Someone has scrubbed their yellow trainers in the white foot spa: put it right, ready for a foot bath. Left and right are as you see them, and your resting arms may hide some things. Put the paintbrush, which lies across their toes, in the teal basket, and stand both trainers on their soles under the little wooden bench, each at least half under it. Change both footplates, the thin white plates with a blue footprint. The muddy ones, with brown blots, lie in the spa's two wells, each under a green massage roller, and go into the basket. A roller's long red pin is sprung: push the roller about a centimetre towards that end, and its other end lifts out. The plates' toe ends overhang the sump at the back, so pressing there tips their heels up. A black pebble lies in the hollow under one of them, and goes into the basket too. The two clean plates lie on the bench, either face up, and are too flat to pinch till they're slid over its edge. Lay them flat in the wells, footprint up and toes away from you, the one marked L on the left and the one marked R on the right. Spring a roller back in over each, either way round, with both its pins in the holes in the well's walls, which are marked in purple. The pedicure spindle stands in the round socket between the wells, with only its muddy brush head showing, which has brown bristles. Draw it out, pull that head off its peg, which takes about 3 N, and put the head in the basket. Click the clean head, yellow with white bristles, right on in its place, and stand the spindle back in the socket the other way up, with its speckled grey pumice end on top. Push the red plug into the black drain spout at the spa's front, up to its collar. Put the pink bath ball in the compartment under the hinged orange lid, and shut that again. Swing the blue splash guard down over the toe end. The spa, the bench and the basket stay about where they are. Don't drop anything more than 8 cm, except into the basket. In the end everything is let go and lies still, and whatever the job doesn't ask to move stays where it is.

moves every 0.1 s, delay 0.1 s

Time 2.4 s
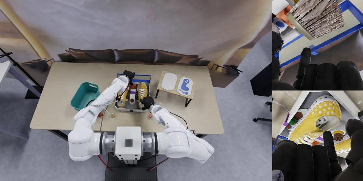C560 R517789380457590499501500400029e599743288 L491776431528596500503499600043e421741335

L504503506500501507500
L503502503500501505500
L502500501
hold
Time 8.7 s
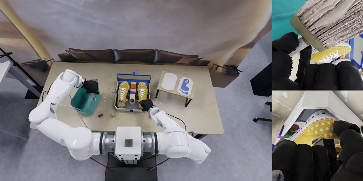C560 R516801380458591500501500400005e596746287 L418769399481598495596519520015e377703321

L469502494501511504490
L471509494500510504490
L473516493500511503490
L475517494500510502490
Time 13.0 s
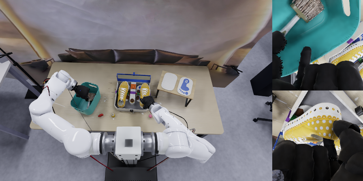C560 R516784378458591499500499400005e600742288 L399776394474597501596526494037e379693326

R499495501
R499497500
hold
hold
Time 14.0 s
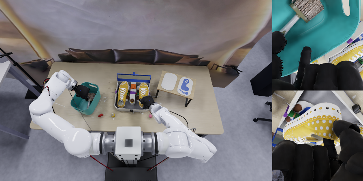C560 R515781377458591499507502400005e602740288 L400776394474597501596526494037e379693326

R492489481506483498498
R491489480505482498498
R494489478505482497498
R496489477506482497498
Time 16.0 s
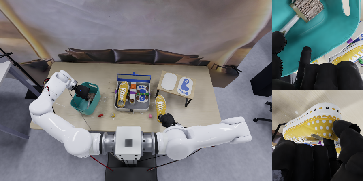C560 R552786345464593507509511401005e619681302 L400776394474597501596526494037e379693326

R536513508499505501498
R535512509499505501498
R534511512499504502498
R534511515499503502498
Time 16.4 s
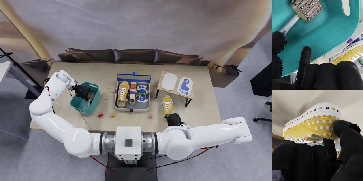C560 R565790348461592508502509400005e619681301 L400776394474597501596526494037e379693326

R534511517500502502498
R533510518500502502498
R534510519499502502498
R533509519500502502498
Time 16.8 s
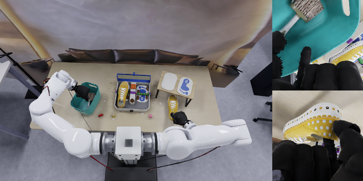C560 R577794354457590507499507400005e620684299 L400776394474597501596526494037e379693326

R532509521500502502498
R532510523500501502498
R529508522500501502498
R527507526500500501498
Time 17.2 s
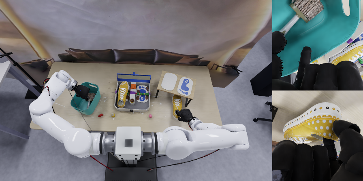C560 R588799361454588506498505400005e621690295 L400776394474597501596526494037e379693326

R523506529501498501498
R519502527
R515501525502499500498
R510501522500497500498
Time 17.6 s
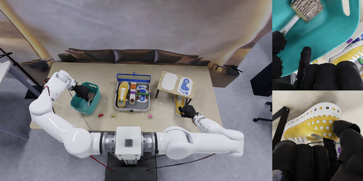C560 R594802370452588504501505400005e620700291 L400776394474597501596526494037e379693326

R509500523501498500498
R508498521
R506498514501500500498
R504501509
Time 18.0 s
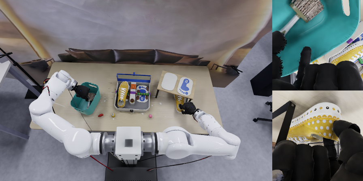C560 R596802376452588502505505400005e619708289 L400776394474597501596526494037e379693326

R503504507501499500498
R503505507
R503504507
R503505505
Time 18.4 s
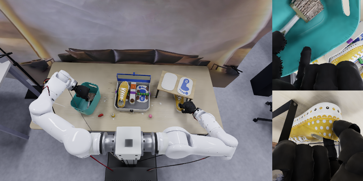C560 R597804379452588502506506400005e618713290 L400776394474597501596526494037e379693326

R502507503
R502505501
R502502501
R502501500
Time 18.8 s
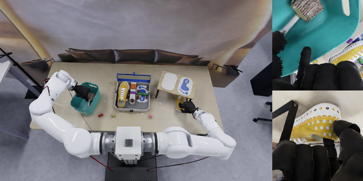C560 R597805380452588502506506400005e617715290 L400776394474597501596526494037e379693326

R502502500499501500524
R502502500499501500524
R502501500499500500513
hold
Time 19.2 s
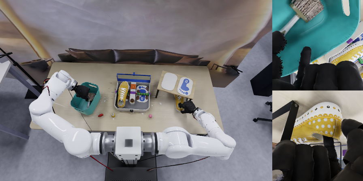C560 R597805380452588502506506400021e617716290 L400776394474597501596526494037e379693326

hold
R500502499
hold
hold
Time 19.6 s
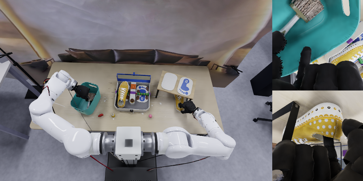C560 R598806380452588502506505400022e617715290 L400776394474597501596526494037e379693326

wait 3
R500493499
R500485498
R497477498
R492472497
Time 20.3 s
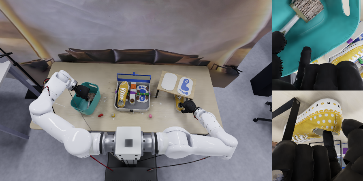C560 R598802380452587502505505400022e618711290 L400776394474597501596526494037e379693326

R479478497500500499500
R467487498499501499500
R463492497
R464493498499500500500
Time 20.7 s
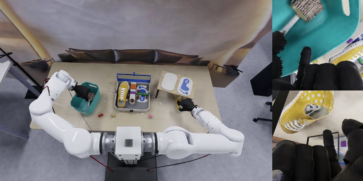C560 R589794380453588503504505400022e621700292 L400776394474597501596526494038e379693326

R463494499499501499500
R461493499
R475495499
R476494500500501501500
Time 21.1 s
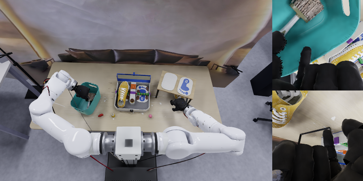C560 R576791379454589502503504400022e621697293 L400776394474597501596526494038e379693326

R470493502
R460491502500501500500
R475493503
R474493503501501501500
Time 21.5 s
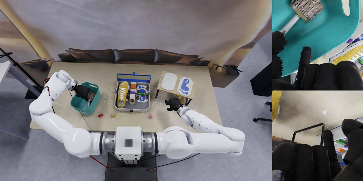C560 R565790379455589502501503400022e621699292 L400776394474597501596526494038e379693326

R470494503
R460492502500501501500
R476493503
R475493503
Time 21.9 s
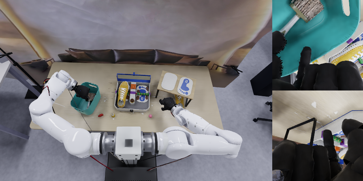C560 R553788379455589503499503400022e620706290 L400776394474597501596526494038e379693326

R470496503500502500500
R459494502
R474494502
R475495503500501501500
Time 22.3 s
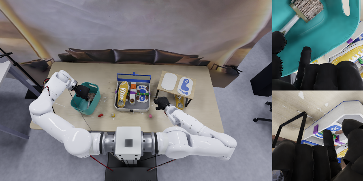C560 R542787379455589503498502400022e617716289 L400776394474597501596526494038e379693326

R470498503
R459496502500502501500
R475496502
R474496501
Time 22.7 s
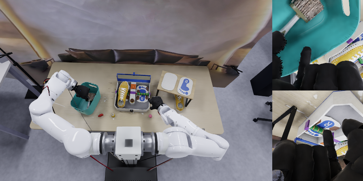C560 R531787380456590504495502400022e612726290 L400776394474597501596526494038e379693326

R470499503
R460499502500501501500
R475498502
R475499501
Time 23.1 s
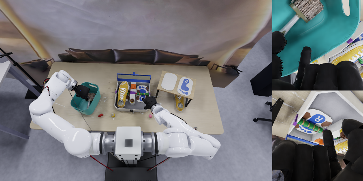C560 R520787380457590504494502400022e605736293 L400776394474597501596526494038e379693326

R470501502500502500500
R461501501
R475500501
R476501502499501500500
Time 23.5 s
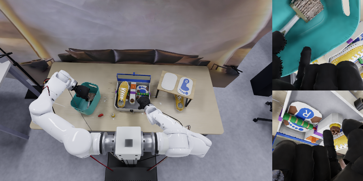C560 R508787380456590505493502400022e597744296 L400776394474597501596526494038e379693326

R471502503
R461501501
R477501501
R477502501500501500500
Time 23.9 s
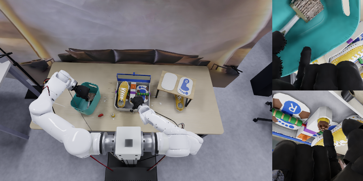C560 R497788381457590504492501400022e588750301 L400776394474597501596526494038e379693326

R471502503500502499500
R461502501499501501500
R476501502
R480501501
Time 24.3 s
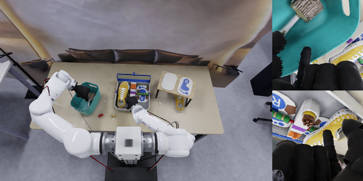C560 R485789381457590505490501400022e579755304 L400776394474597501596526494038e379693326

R480502502500502499500
R477501501
R481501501
R486501501
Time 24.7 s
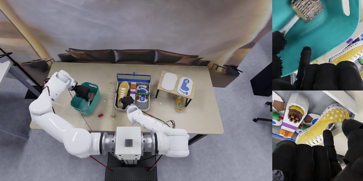C560 R477789381458591505489501401022e571757307 L400776394474597501596526494038e379693326

R489501501
R492501501
R493500501499501500500
R493501501
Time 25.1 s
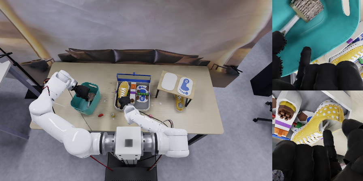C560 R473790382458591505489500401022e567758308 L400776394474597501596526494038e379693326

R492500501
R493501500
R495500500
R498500500
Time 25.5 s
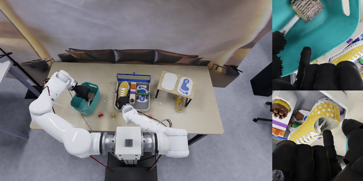C560 R470790381458591505488500401022e565758309 L400776394474597501596526494038e379693326

hold
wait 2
R500506502
R499513504
R499521502
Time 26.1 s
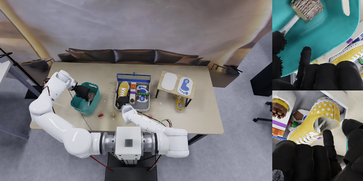C560 R470791382458591505488500401022e564759309 L400776394474597501596526494038e379693326

R500526500499501500500
R501522498
R501516498
R500508499
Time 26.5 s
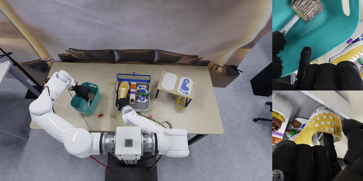C560 R470799383458591506487500401022e563759307 L400776394474597501596526494038e379693326

R500504498
R499501498500500500476
R499501499500500500476
R500501499
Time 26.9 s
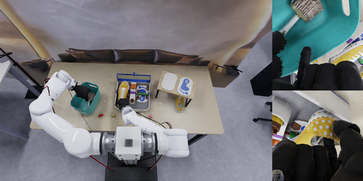C560 R470800383459591506487500401004e562760307 L400776394474597501596526494038e379693326

hold
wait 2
R501495501
R501489502
R500479504
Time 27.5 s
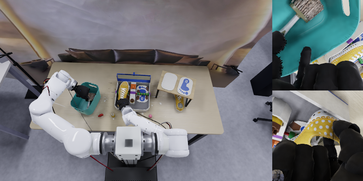C560 R470800382459591504487499401004e562759307 L400776394474597501596526494038e379693326

R500471506
R500463502
R499458498
R497464498503499502499
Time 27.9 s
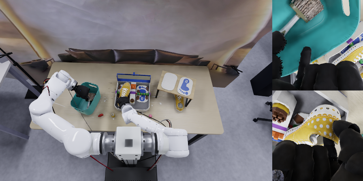C560 R470790382460591504487498401004e563759309 L400776394474597501596526494038e379693326

R496474499502499502499
R499487501
R499491503
R499494503e497501498
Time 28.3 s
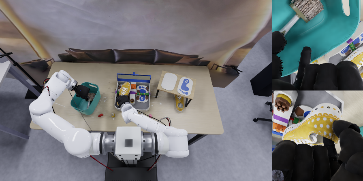C560 R470783380458591503487498401004e564758311 L400776394474597501596526494038e379693326

R499494503e497501498
R499496502
R499496502
R499496502
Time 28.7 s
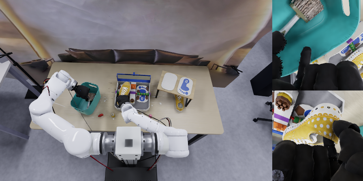C560 R470782381458591504487499401004e563758310 L400776394474597501596526494038e379693326

R499497501
R499498501
hold
hold
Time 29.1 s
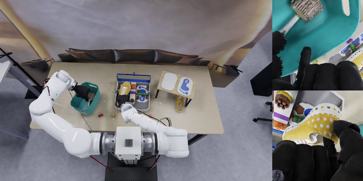C560 R469782381458591505487499401004e564758310 L400776394474597501596526494038e379693326

hold
R506498497503499500499
R511496493505497501499
R521496484507494502499
R527495478508492503499
R526496481507494502499
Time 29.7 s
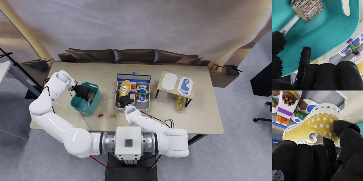C560 R475779378455588511493509401004e573757306 L400776394474597501596526494038e379693326

R526495481507494502499
R528494479509492502499
R527495481508493502499
R527497480507494502499
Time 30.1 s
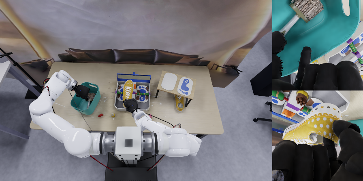C560 R485775371450585517503522402004e590750297 L400776394474597501596526494038e379693326

R530496479508493502499
R529497480506494501499
R530500481505496501499
R531501480504496501499
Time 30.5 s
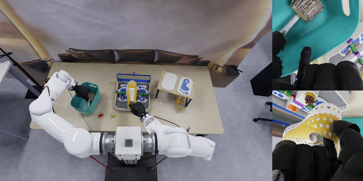C560 R496772365444580522511533406004e604738290 L400776394474597501596526494038e379693326

R531504480503497500499
R531506482
R532508482
R531510483
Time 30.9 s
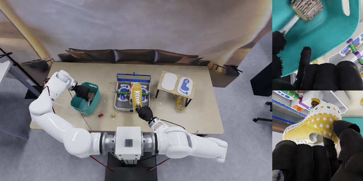C560 R508773358442578523513537408004e613724287 L400776394474597501596526494038e379693326

R530512484497502499499
R532515484495504498499
R531516485495505497499
R529518486493506497499
